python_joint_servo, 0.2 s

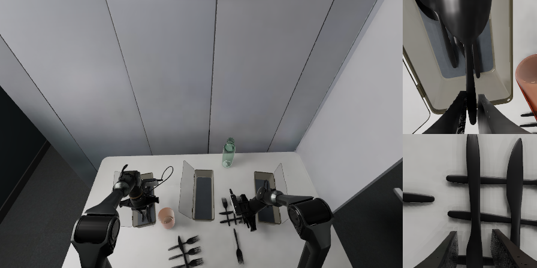R joints 12 111 -48 37 34 -116, 275 -174 16, -3 34 -94, 99 11 1, 30. L joints -4 106 -67 -5 66 -4, 295 276 98, -18 -3 -98, 7 -100 2, 7. Camera -62 36 976, 68 -4 -73, -5 -100 1
right.servo_j([0.202, 1.940, -0.830, 0.639, 0.602, -2.020])
right.gripper.move(0.030)
left.servo_j([-0.063, 1.854, -1.162, -0.082, 1.146, -0.065])
left.gripper.move(0.007)

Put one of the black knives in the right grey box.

right.gripper.move(0.027)
left.gripper.move(0.000)
